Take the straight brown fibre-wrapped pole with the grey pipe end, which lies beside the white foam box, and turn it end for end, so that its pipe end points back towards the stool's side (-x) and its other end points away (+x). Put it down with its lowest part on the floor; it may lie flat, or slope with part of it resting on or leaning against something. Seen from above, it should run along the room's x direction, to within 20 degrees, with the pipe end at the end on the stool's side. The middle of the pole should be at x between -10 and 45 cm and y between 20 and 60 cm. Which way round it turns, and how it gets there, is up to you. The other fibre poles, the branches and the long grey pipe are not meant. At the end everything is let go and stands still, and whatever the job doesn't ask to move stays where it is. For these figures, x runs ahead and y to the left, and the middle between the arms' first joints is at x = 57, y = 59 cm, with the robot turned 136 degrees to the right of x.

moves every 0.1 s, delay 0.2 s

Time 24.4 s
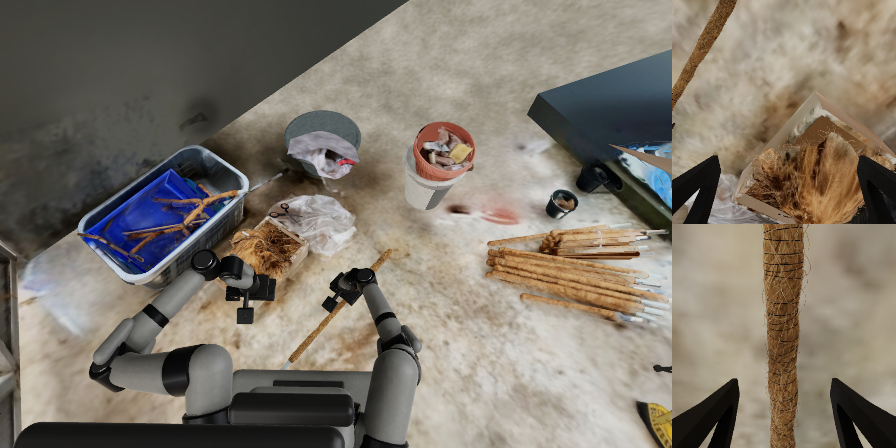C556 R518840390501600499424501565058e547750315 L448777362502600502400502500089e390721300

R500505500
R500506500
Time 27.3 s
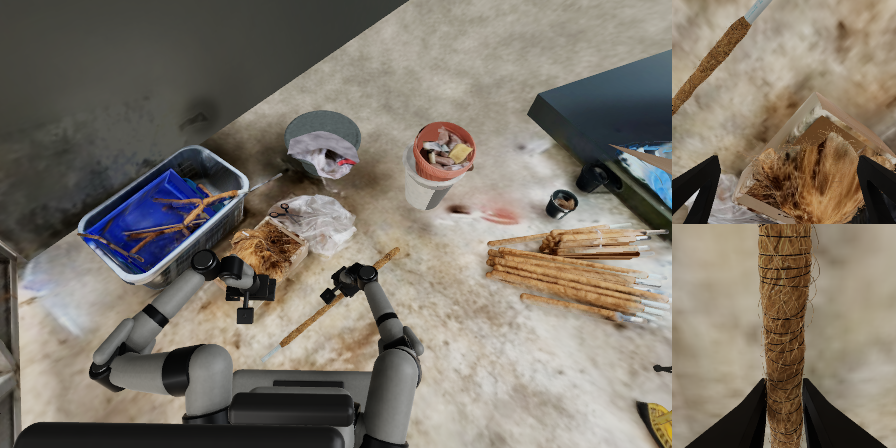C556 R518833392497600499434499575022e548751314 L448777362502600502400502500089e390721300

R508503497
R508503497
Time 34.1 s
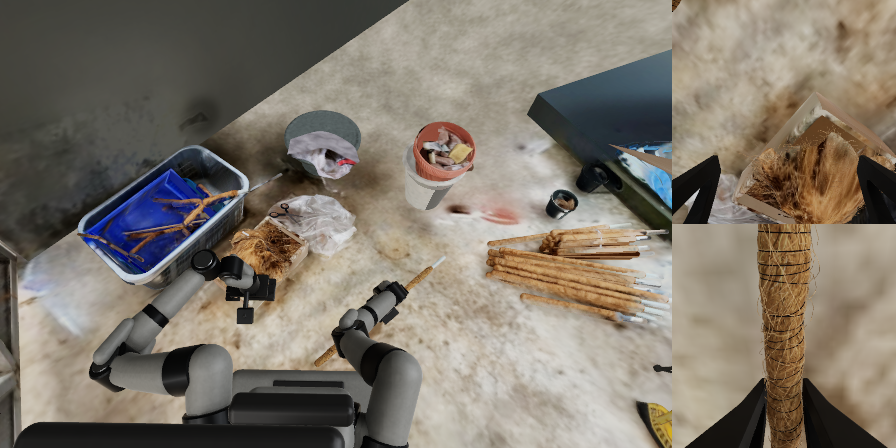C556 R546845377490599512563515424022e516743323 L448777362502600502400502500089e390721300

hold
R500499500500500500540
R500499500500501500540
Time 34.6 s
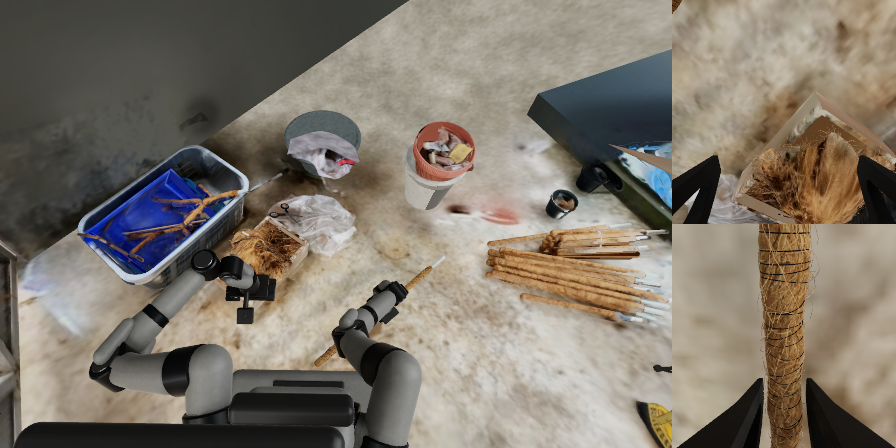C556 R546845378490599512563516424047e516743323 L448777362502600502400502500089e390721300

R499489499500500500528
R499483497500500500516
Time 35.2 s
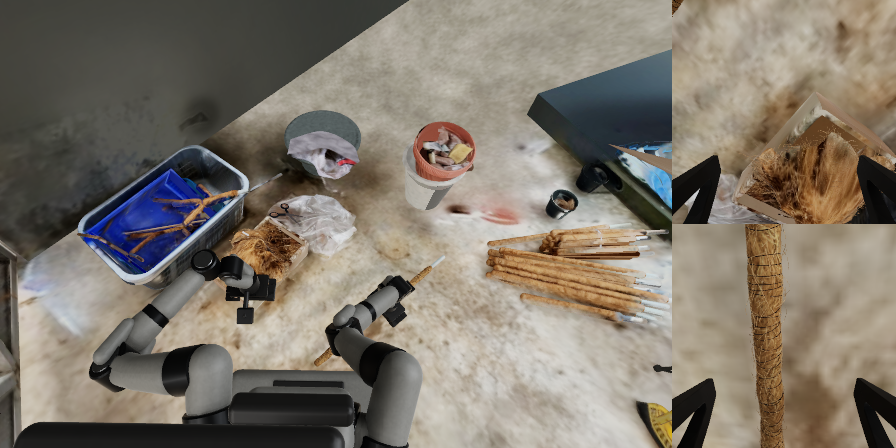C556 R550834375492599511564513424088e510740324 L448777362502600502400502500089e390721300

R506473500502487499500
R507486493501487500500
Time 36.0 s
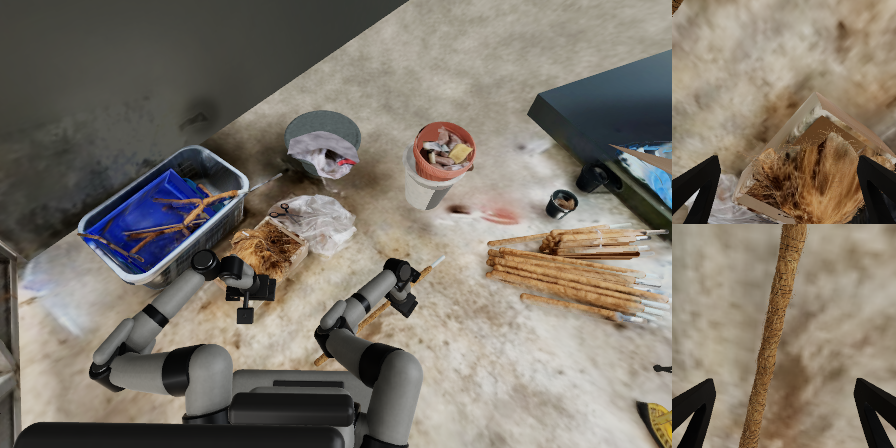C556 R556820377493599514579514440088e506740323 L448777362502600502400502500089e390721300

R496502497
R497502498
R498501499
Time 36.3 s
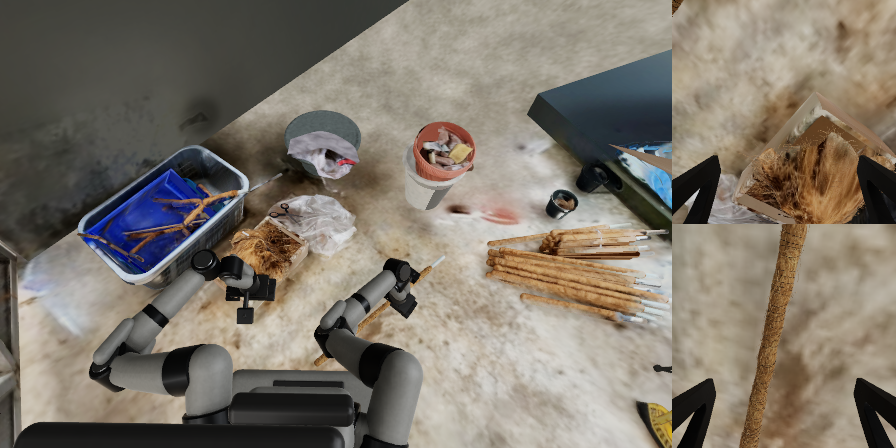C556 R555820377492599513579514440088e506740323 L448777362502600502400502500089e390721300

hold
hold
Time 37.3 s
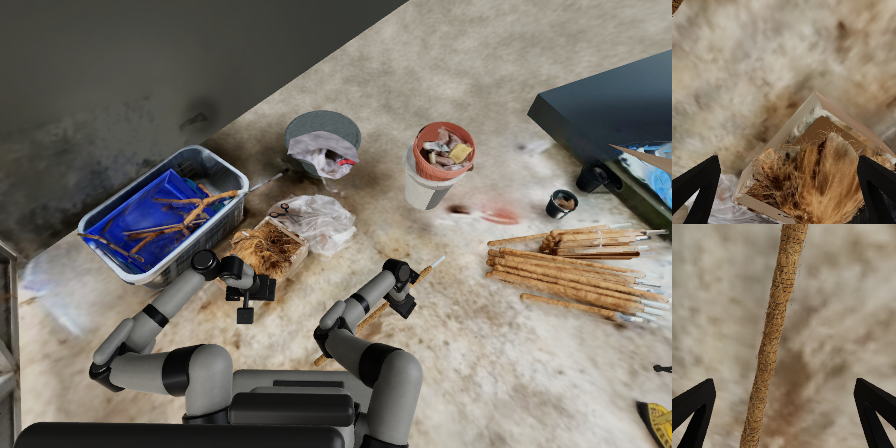C556 R555821377492599513578514440088e506740323 L448777362502600502400502500089e390721300

hold
hold
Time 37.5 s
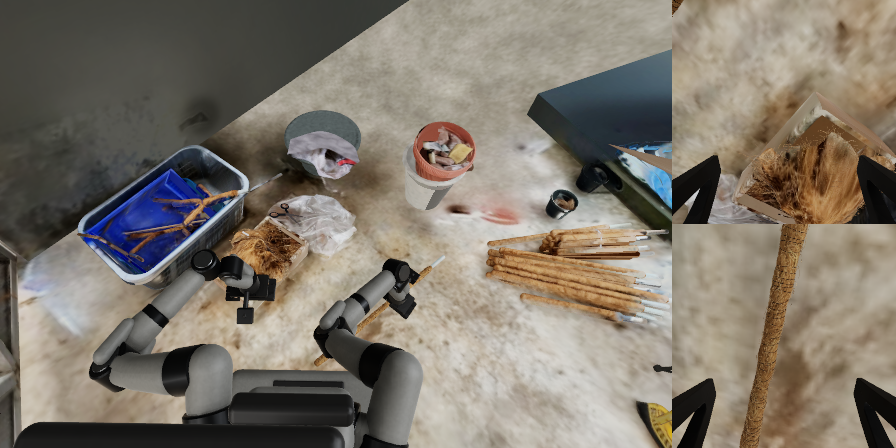C556 R555821377492599513578514440088e506740323 L448777362502600502400502500089e390721300

hold
hold
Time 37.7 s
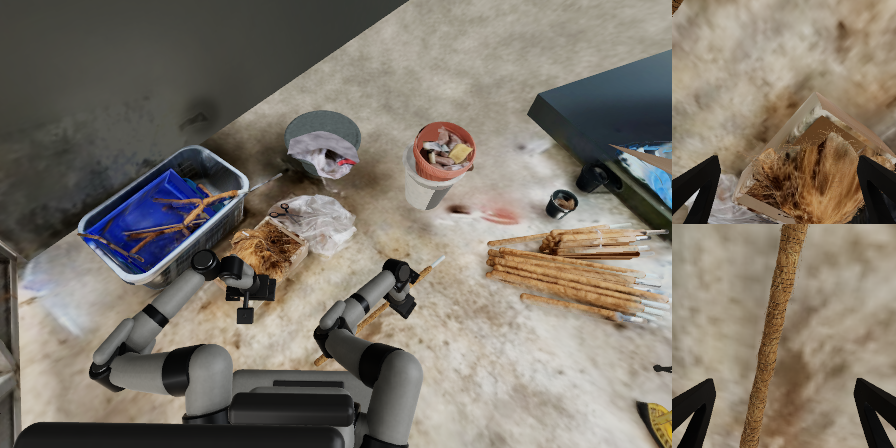C556 R555821377492599513578514440088e506740323 L448777362502600502400502500089e390721300

done
